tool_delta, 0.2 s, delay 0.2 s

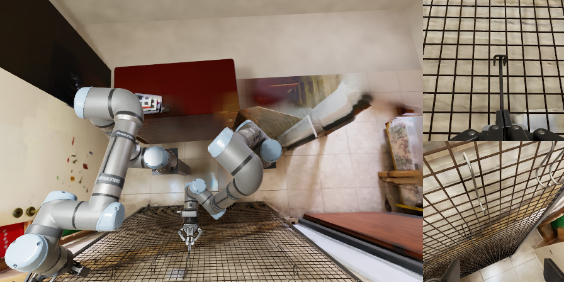R -481 806 -283, -17 89 -42, -94 -1 34, 88. L -104 1100 -306, 2 -33 -94, -100 -1 -1, 4. Camera 2401, 0 98 20, 100 0 0

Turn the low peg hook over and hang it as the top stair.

R500500500500500500500 L518484475493502469496
